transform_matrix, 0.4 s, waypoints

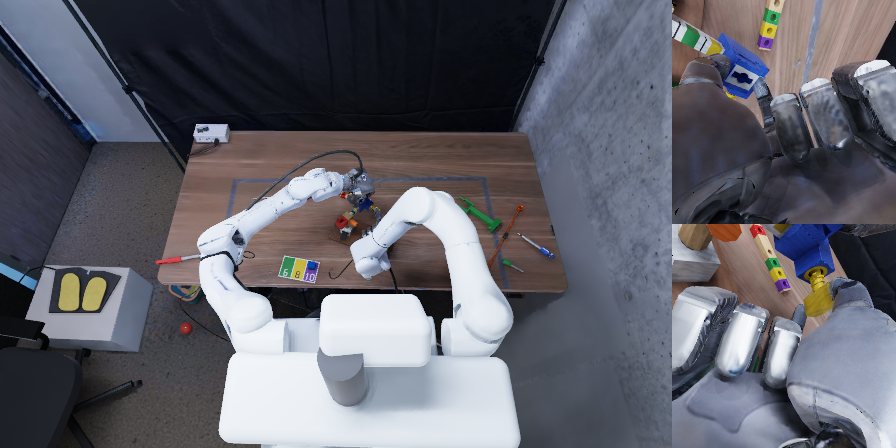R 549 -80 104, 96 26 4, -7 9 99, 30, tips -52 -146 239, -50 -187 240, -25 -147 137, -3 -149 133, 15 -155 126. L 581 -22 141, 20 19 -96, 74 -67 2, 25, tips -71 149 226, -72 185 227, -35 153 129, -16 156 127, 5 164 120. Camera -160 41 1321, 48 2 -88, -1 -100 -2
right matrix: -0.258 -0.069 0.964 0.549 0.960 0.092 0.264 -0.080 -0.106 0.993 0.043 0.104; gripper: 0.030; thumb: -0.052 -0.146 0.239; index: -0.050 -0.187 0.240; middle: -0.025 -0.147 0.137; ring: -0.003 -0.149 0.133; little: 0.015 -0.155 0.126
left matrix: 0.645 0.738 0.199 0.581 0.713 -0.674 0.191 -0.022 0.275 0.019 -0.961 0.141; gripper: 0.025; thumb: -0.071 0.149 0.226; index: -0.072 0.185 0.227; middle: -0.035 0.153 0.129; ring: -0.016 0.156 0.127; little: 0.005 0.164 0.120

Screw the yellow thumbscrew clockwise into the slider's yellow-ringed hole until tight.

right matrix: -0.260 -0.072 0.963 0.549 0.960 0.089 0.266 -0.079 -0.105 0.993 0.046 0.104; gripper: 0.000
left matrix: 0.650 0.733 0.201 0.580 0.706 -0.680 0.197 -0.023 0.281 0.014 -0.960 0.140; gripper: 0.000
